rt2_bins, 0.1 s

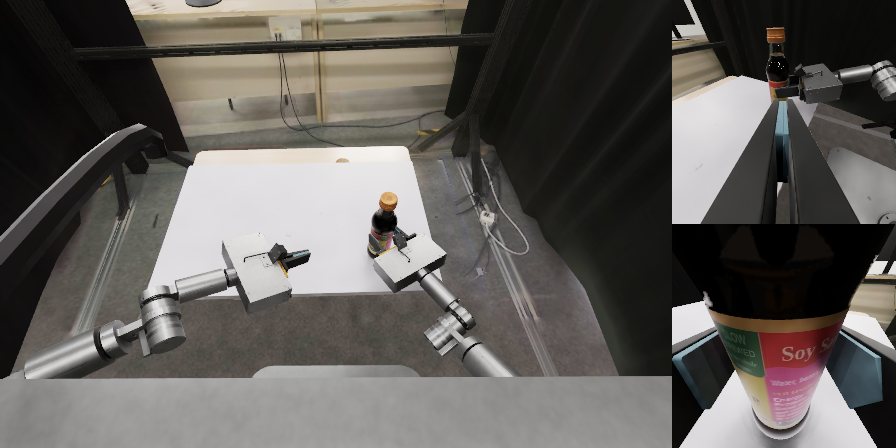R 544 -126 97, 85 49 -18, 50 -87 -1, 61. L 421 70 196, 47 -82 -34, -87 -50 1, 0. Base. Camera 76 -2 797, 58 0 -81, 0 -100 0

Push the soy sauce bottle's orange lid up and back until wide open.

0 128 128 134 128 128 128 128 128 128 128 128 128 128 255 128 128 128
